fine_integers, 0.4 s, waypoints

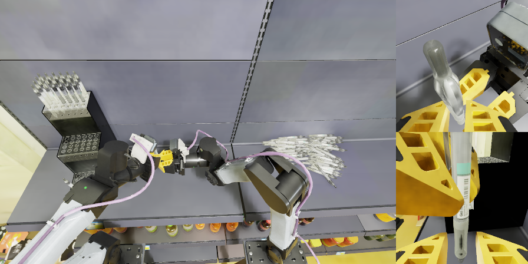R 270 122 188, -3 100 0, 100 3 -1, 20. L 267 132 231, 71 -51 -49, -57 -82 1, 11. Camera -86 13 805, 62 -4 -78, -3 -100 3
26987,12191,18777,-11928,-12220,-11821,1978,26660,13161,23077,23543,-7346,13798,1054

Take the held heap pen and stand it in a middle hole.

27015,5793,18240,-12184,-12074,-11639,1963,26376,13337,23132,23518,-7378,13773,0
